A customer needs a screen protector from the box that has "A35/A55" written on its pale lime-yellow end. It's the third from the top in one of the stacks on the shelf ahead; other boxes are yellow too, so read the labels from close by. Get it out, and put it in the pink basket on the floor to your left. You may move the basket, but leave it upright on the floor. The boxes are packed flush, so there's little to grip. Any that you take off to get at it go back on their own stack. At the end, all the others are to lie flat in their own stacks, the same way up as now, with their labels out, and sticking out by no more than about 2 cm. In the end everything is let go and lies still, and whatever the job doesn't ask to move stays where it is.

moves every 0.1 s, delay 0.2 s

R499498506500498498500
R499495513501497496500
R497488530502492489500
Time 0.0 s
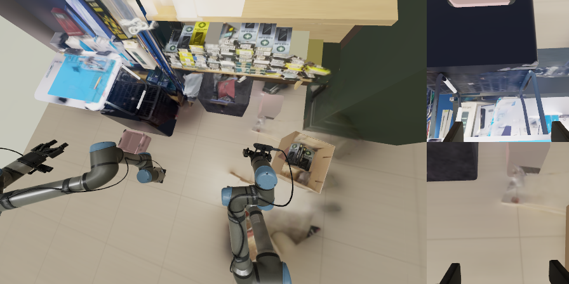C575 R539690279510587548597501477087 L237652295519556581403497525087

R495482543504488485500
R492475561505483478500
R492472569505481476500
R491470576505479473500
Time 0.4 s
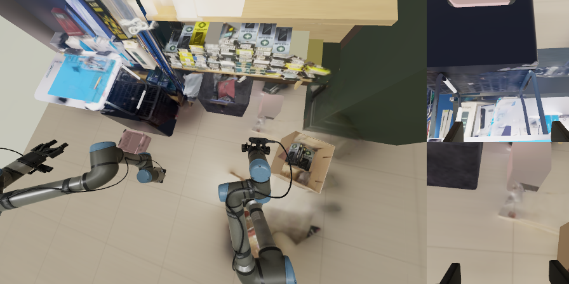C575 R538685290517584552599488488087 L237652295519556581403497525087

R491470576505479473500
R491469576506479473500
R491469576506479473500
R491469576505479473500
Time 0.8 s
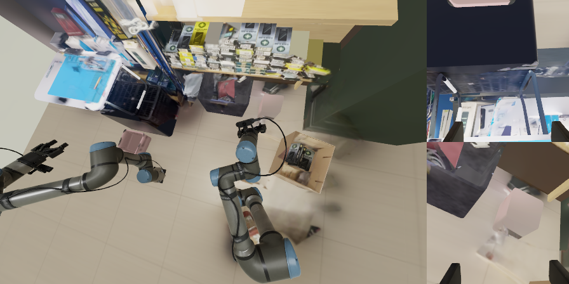C575 R535675317528573563589456511087 L237652295519556581403497525087

R490470576505479473500
R490470576505479473500
R490470575506479474500
R491469575506480474500
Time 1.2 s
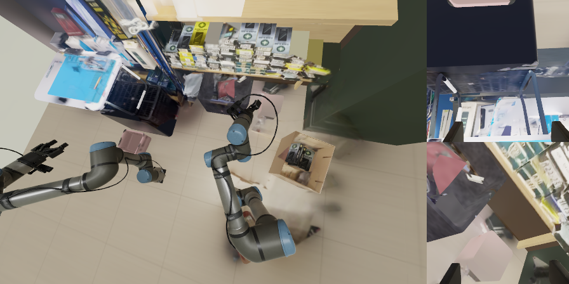C575 R532664344532558575564429528087 L237652295519556581403497525087

R491470575506480474500
R492474567505482476500
R493478558504484479500
R495485540502489486500
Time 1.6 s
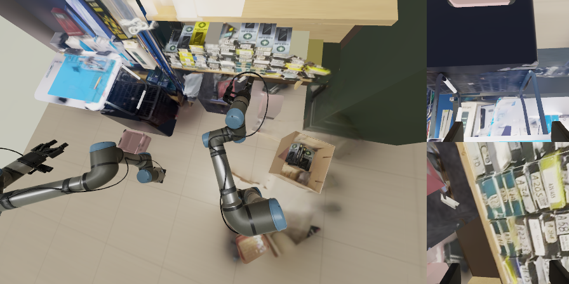C575 R528653371527542587529411534087 L237652295519556581403497525087

R497489527502493491500
R499496511501497496500
R499498505
hold
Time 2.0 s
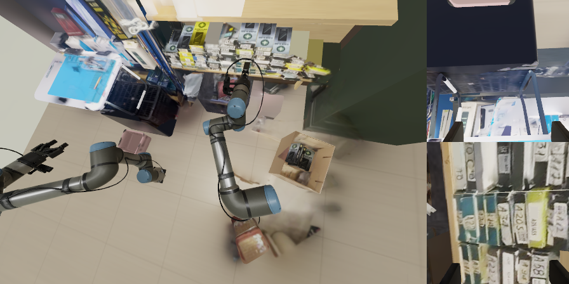C575 R527647385522535591509406533087 L237652295519556581403497525087

hold
R499499505498500500492
R497497510497500501492
R494493522494500502468
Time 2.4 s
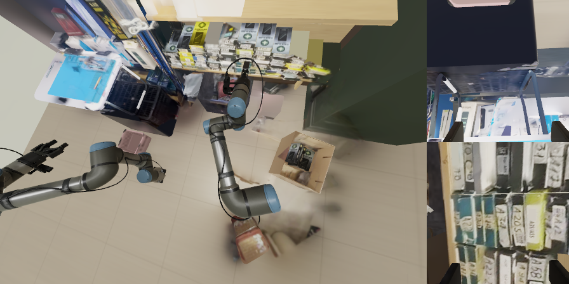C575 R526647386522534591508406533087 L237652295519556581403497525087

R492491531492500503475
R495491537492500502466
R498495536493500501481
R502498528496500500490
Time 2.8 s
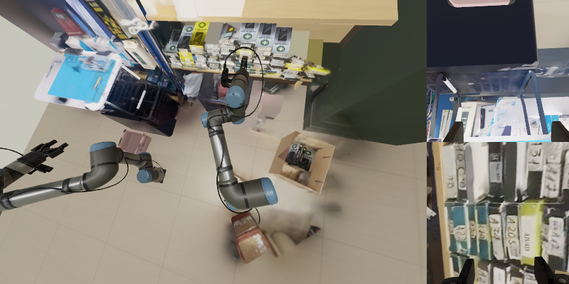C575 R524644394521541589510409540059 L237652295519556581403497525087

R502499520
R502501509
R501501504
hold
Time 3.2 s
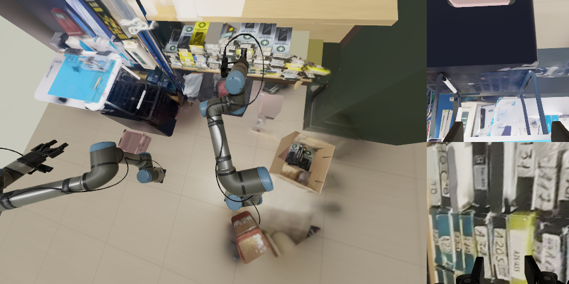C575 R525643403521546586510411545044 L237652295519556581403497525087

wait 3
R501500505
R502500510
R504501517
R504502519
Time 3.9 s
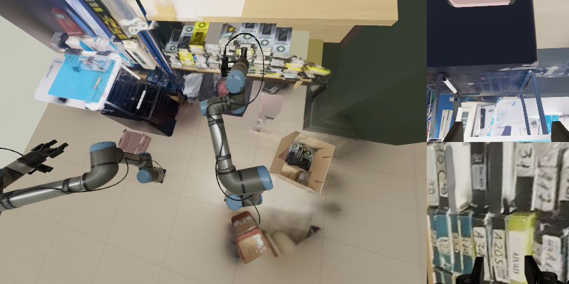C575 R525643404521546586510411545044 L237652295519556581403497525087

R504503518
R503503515
R502502508
R501501504
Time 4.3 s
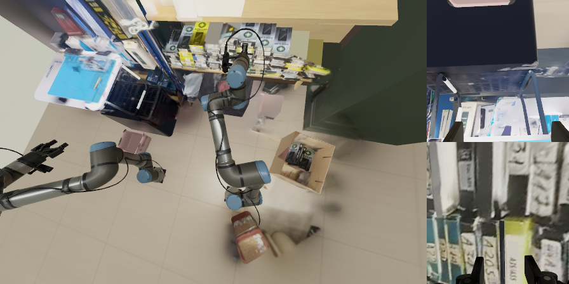C575 R526644410521546586510411545044 L237652295519556581403497525087

hold
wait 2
R499500496501500501500
R498500492
R498499490502501500500
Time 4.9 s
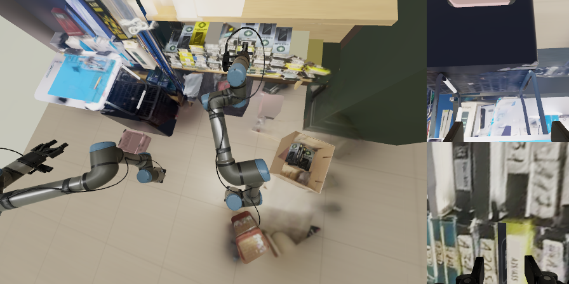C575 R527644412521546586510411545044 L237652295519556581403497525087

R497497491
R499493496505500499481
R500489500507500499481
R501486504510500498462
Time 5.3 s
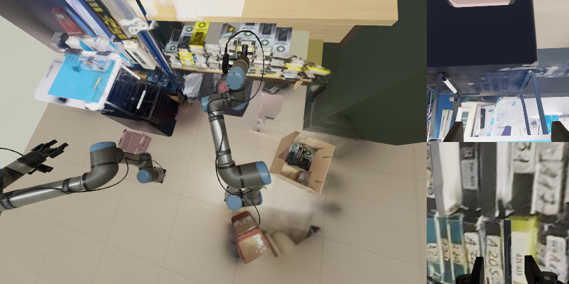C575 R526645409521544587510410543044 L237652295519556581403497525087

R502487506510500498477
R501494510511500497481
R502500513511500497500
R503503513509500498500
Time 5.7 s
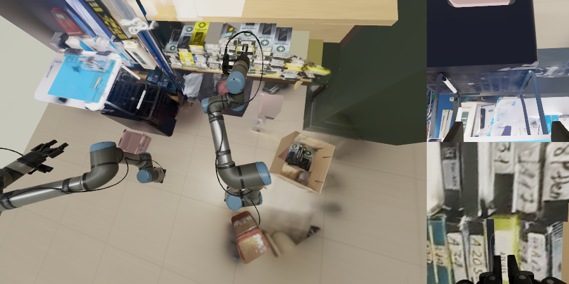C575 R527640411522533592508406532007 L237652295519556581403497525087

R502502512506500498500
R502501507
R501500503
hold
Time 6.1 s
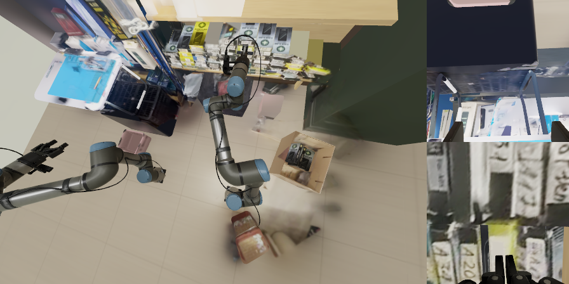C575 R528641415523523595506403522005 L237652295519556581403497525087

hold
hold
R499500500
hold
R499500501
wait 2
R500501501
hold
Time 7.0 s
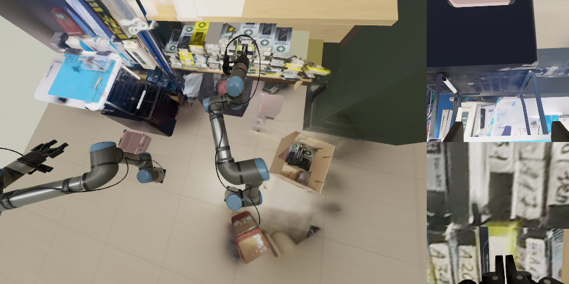C575 R528641416523522595505403522005 L237652295519556581403497525087

R500499501
R500497500
R501495501
R501494501
R500493501500499500514
R501494500
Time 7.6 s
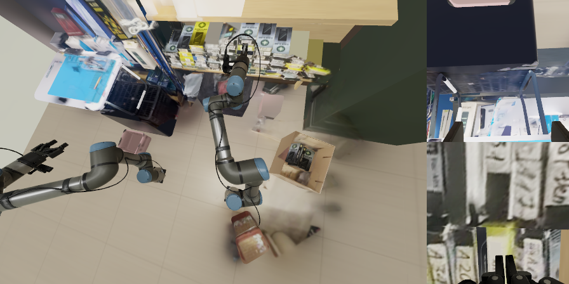C575 R527640416523523595505403522005 L237652295519556581403497525087

R501495500500500500509
R500500500
R500500500
R500503500
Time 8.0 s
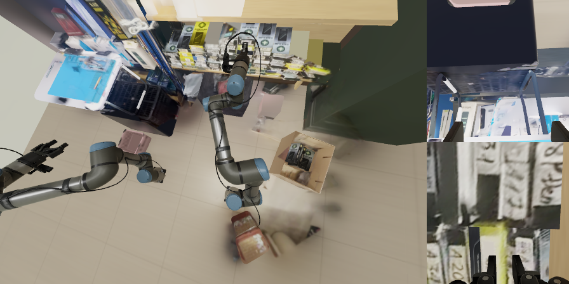C575 R527638416523522595505403522017 L237652295519556581403497525087

hold
R500497499
R500497499
R501499498502499500495
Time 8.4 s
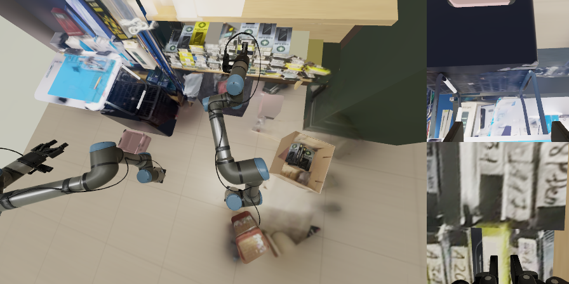C575 R527639416523523595505403522015 L237652295519556581403497525087

R501501497503499499495
R501504498505499499490
R502505499507500498495
R501505501506500499495
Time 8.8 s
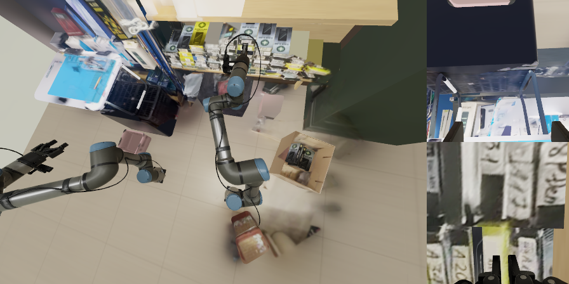C575 R527639415522520595505402520010 L237652295519556581403497525087

R501505502504500499500
R501504503
R501504503
R501503502
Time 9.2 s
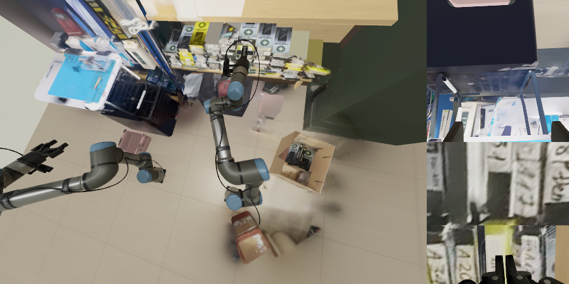C575 R527640415522514597503401513005 L237652295519556581403497525087

R501502502
R501501502
R501501502
hold
hold
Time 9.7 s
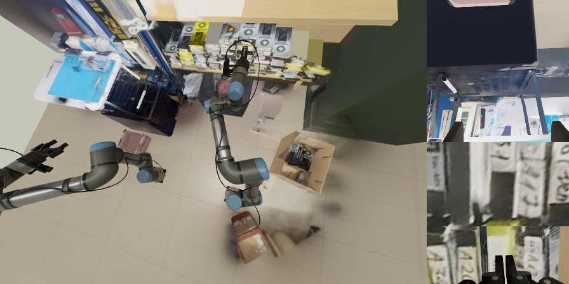C575 R528640416522513597503401513005 L237652295519556581403497525087

hold
R500502500
R500503500
R500502500
hold
R500499500
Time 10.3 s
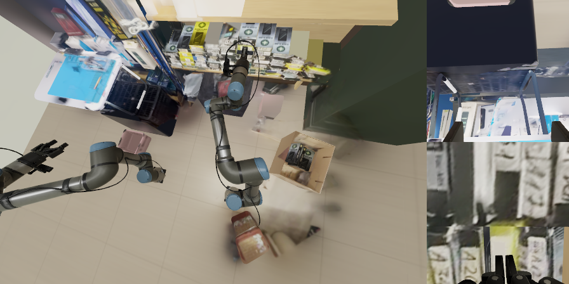C575 R528641416522514597503401513005 L237652295519556581403497525087

R500499501
hold
hold
hold
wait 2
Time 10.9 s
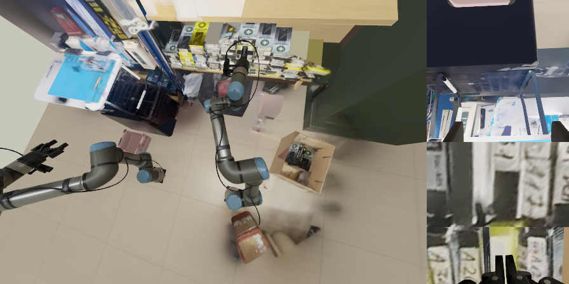C575 R528641416522514597503401513005 L237652295519556581403497525087

R500501501
R500500501
hold
R500499500
R500499500
R500497500
R500495500
R500494500
R500494501
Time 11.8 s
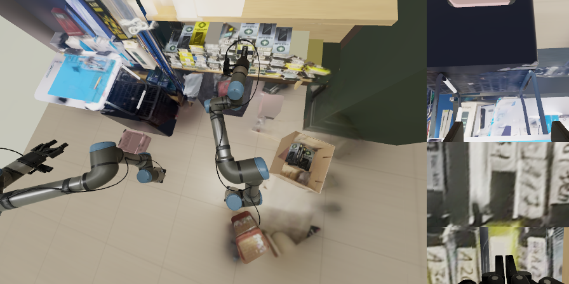C575 R528640416522514597503401513005 L237652295519556581403497525087

R500496501
hold
hold
hold
